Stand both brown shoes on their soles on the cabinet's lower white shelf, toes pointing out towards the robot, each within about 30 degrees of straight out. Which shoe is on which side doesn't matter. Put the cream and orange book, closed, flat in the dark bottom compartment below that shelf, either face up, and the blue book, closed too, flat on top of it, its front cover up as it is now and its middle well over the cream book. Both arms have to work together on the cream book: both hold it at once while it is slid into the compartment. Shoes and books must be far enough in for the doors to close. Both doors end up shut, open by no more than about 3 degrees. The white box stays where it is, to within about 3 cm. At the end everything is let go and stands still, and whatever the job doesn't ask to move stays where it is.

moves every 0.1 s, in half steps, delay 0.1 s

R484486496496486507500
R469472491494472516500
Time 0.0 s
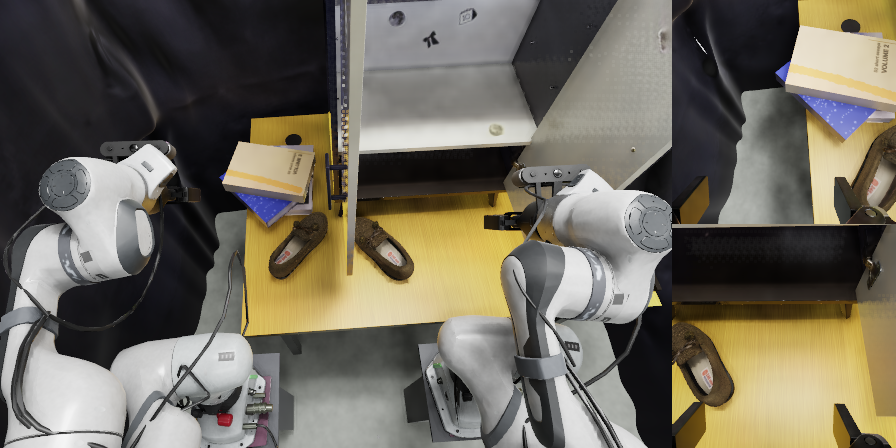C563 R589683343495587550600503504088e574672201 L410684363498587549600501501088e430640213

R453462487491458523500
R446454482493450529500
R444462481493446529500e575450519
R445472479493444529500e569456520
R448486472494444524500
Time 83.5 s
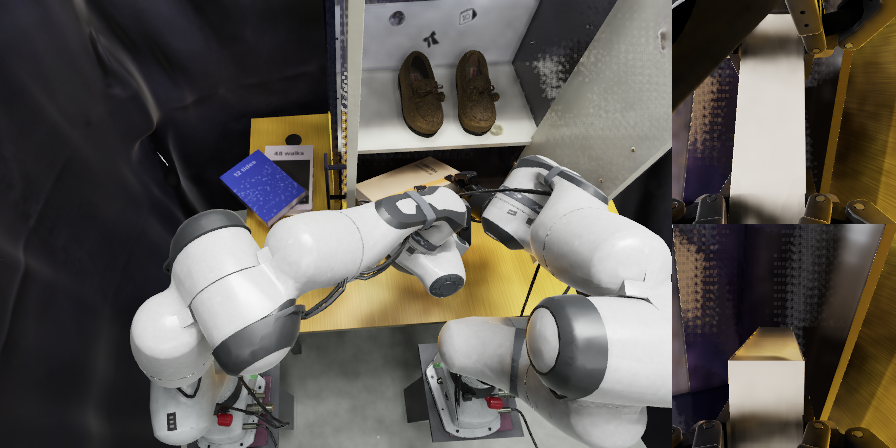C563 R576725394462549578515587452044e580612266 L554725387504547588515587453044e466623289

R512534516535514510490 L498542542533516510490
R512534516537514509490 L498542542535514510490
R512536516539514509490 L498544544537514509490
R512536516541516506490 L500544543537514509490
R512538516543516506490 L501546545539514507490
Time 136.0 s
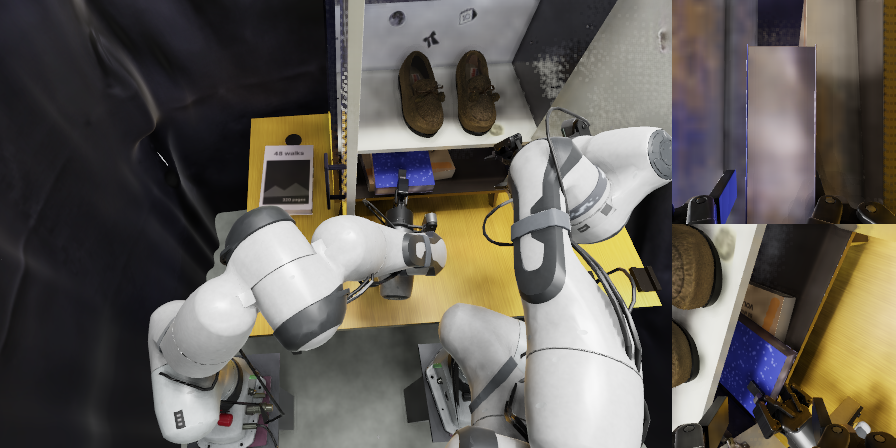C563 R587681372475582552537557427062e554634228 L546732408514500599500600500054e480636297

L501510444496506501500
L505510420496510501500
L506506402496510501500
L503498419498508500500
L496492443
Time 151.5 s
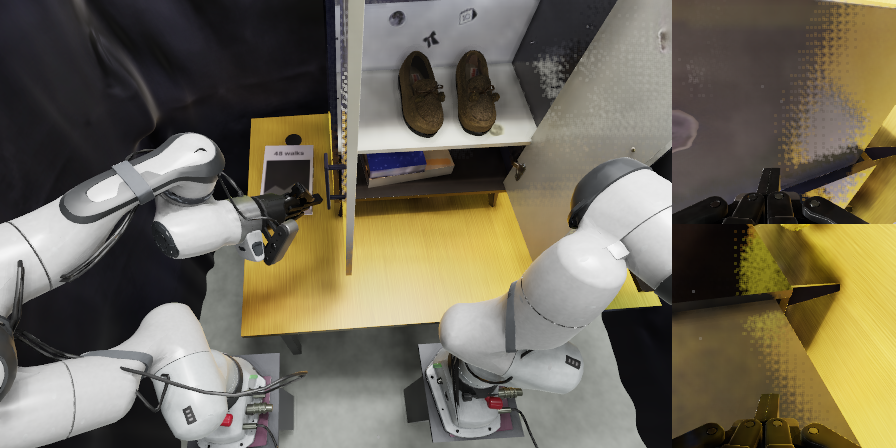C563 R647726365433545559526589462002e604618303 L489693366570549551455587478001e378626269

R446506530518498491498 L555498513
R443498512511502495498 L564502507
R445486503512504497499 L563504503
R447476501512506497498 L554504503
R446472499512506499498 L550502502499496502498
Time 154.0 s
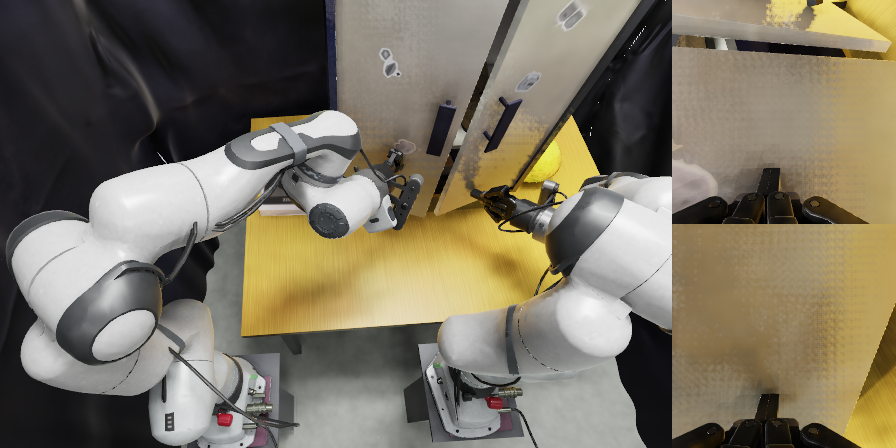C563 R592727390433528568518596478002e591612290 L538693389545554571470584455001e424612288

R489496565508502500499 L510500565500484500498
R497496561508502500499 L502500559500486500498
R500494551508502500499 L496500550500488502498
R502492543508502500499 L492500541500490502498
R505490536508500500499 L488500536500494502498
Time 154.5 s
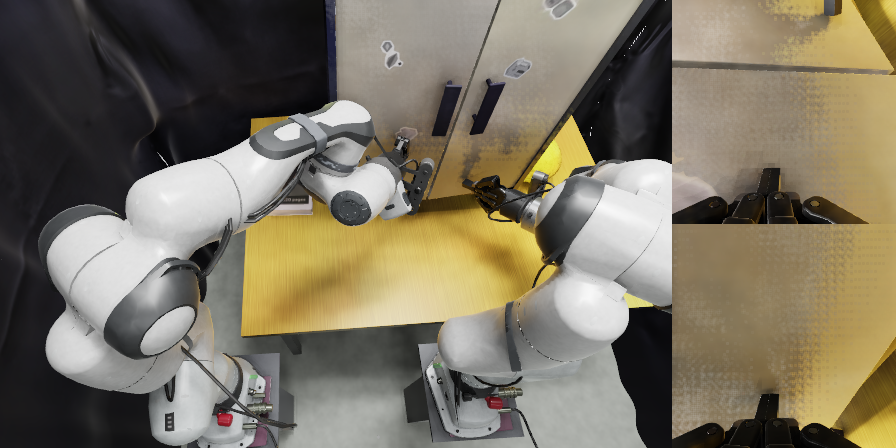C563 R588728398433527569517596479002e590613296 L542693397540555574475584452001e434612290

R506488533508500500499 L485500532
R507488529510500500499 L484500529
R507486527508502500499 L485500522
R506486523509502502499 L486500518
R505486519509500502499 L485500514
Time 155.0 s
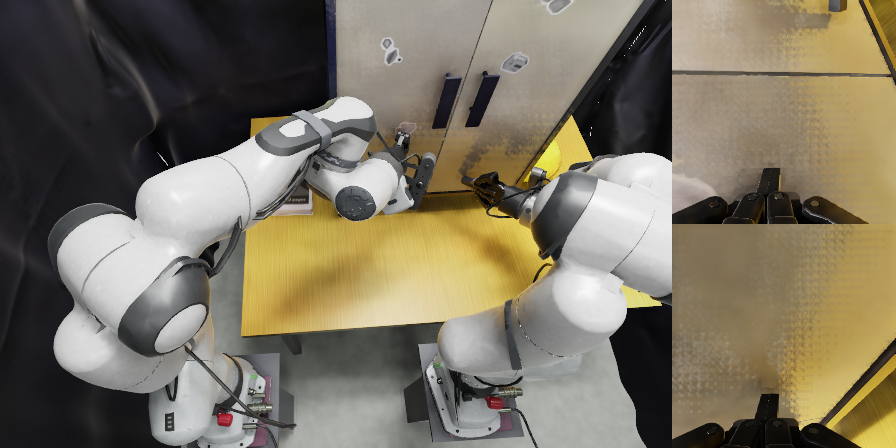C563 R589729401433527569517596479002e590614299 L542692400538554575475584452001e436613290

R505486495509500502499 L485500491
R505484472508500500499 L488500468
R506478443508500500530 L489494439500498500529
R508470418508500500530 L488488412500498500529
R508458418511502501527 L486484409500498500526
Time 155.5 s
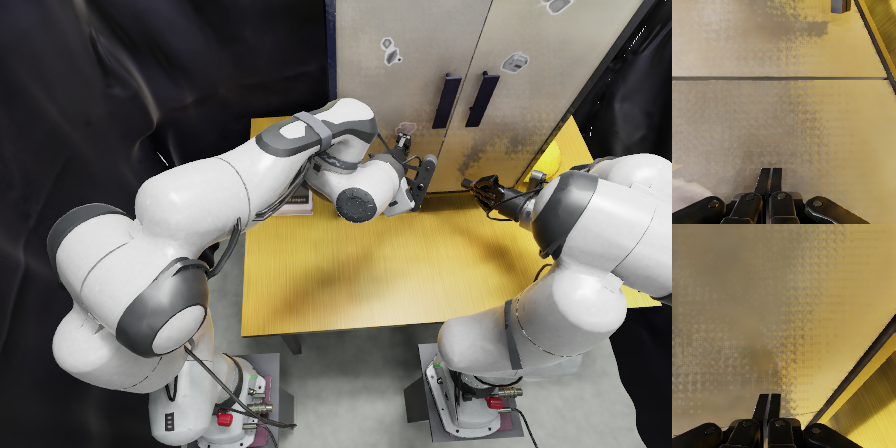C563 R589730398433528569517596478009e590613297 L543693398538554575475584452009e435612290

R506434418513502501540 L481464406498498499540
R501416421513502501539 L474448412498498500538
R499396436513502501540 L470428427498496500540
R500382451509504502540 L469414442500498500540
R501402469508504500537 L467438459500498502536e424502478
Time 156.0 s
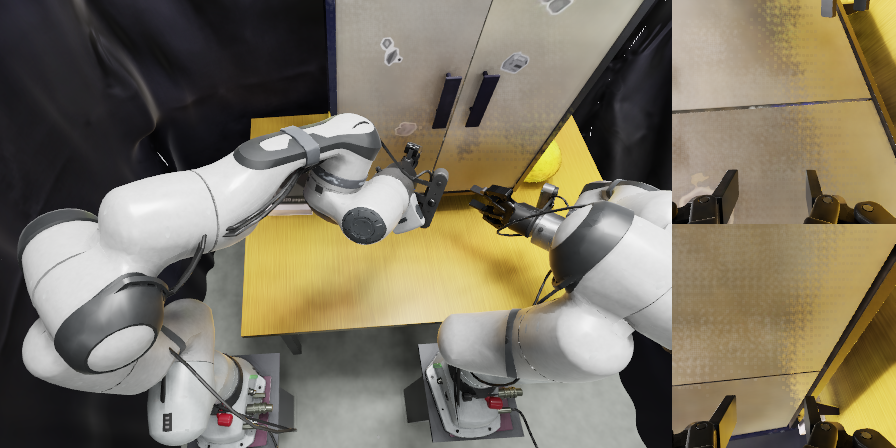C563 R590723385432526569517596480056e590611282 L545685385539554574476584451056e425611287

R499428480506504500528 L469466473500498502527e446502482
R497458486504504499518 L468492481499498504517
R495478489502502500509 L472506488499496504508
R498488490 L475508490
R500490492 L477504489
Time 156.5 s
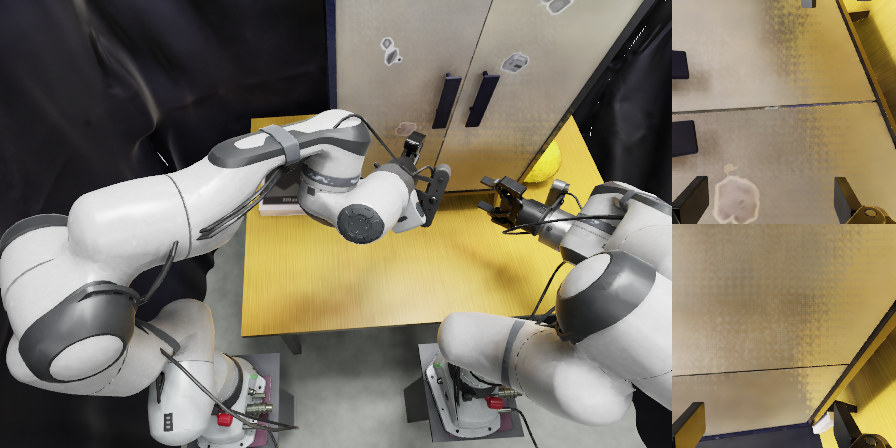C563 R590714382433524570516597482089e587612267 L544678382539554574476584451088e418611285

R501488496 L481502490
R501490498 L484498494
R501492498 L489496497
R500496498 L494496500
hold
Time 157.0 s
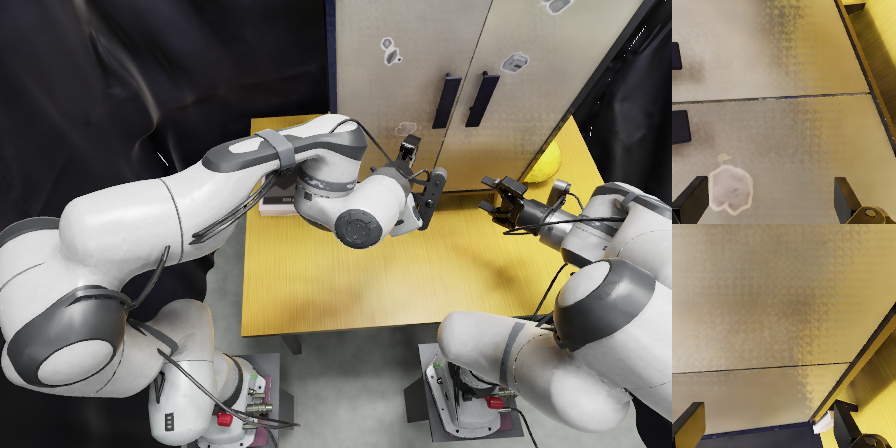C563 R590713382433524571517597483089e586612265 L541679380537555575476584451088e416612284

hold
L504502501
L504502501
L504502501
L505502503
L505502503
L505502503
L505502503
L505502503
L505500503
L505498503
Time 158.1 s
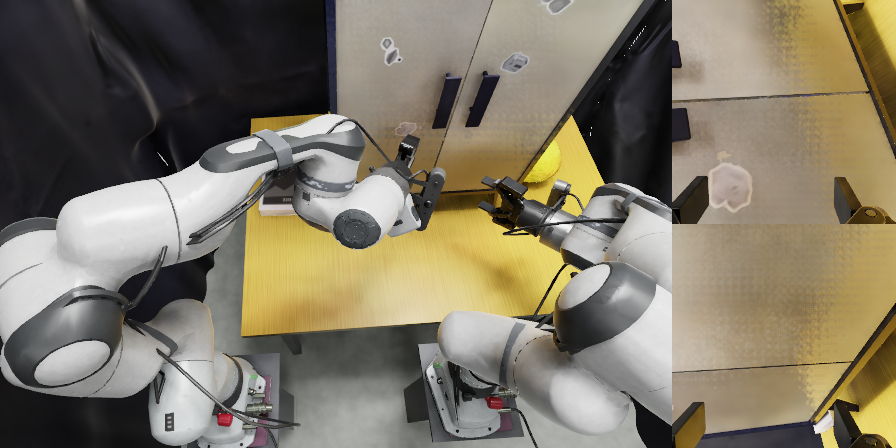C563 R590713381434524571517597483089e586612264 L540679380537555575475584451088e415612284

L505496503
L505496503
L504496501
L502498501
hold
hold
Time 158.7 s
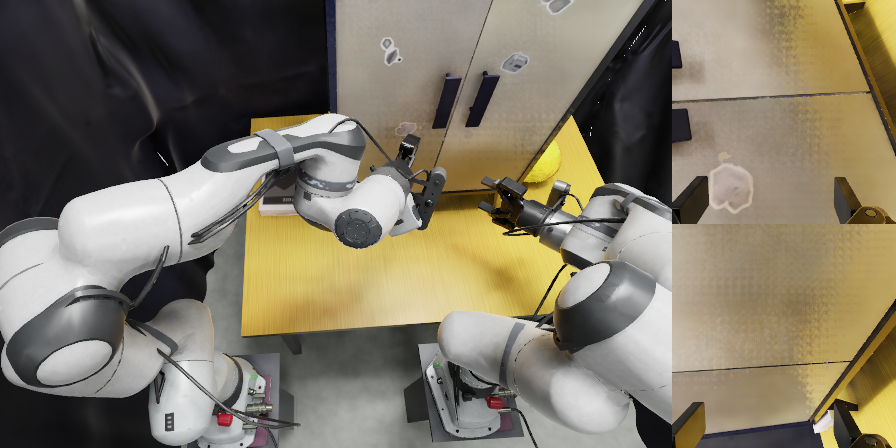C563 R590713381433524571516597482089e586612264 L541679380537555575475584451088e416612284

hold
hold
hold
hold
hold
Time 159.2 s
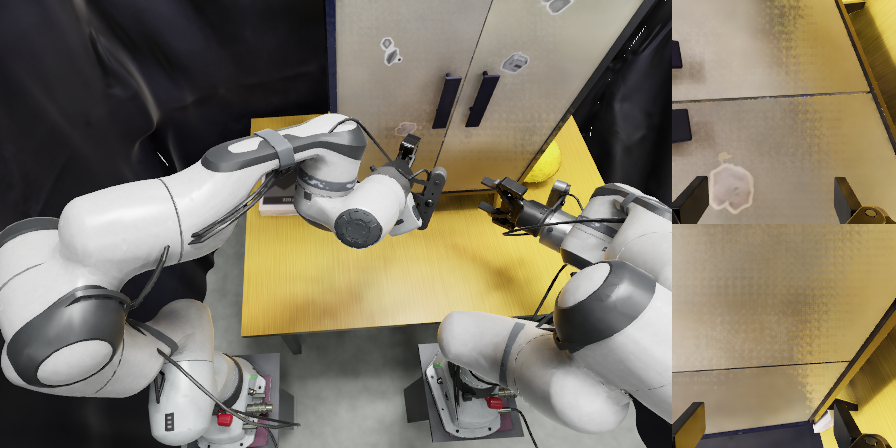C563 R590713381433524571516597482089e586612264 L541679380537555575475584451088e416612284

hold
hold
hold
hold
hold
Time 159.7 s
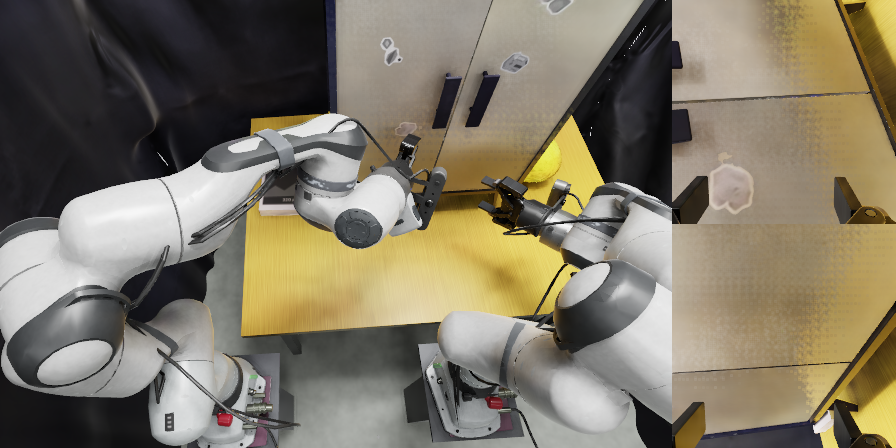C563 R590713382433524571517597482089e586612264 L541679380537555575475584451088e416612284

done
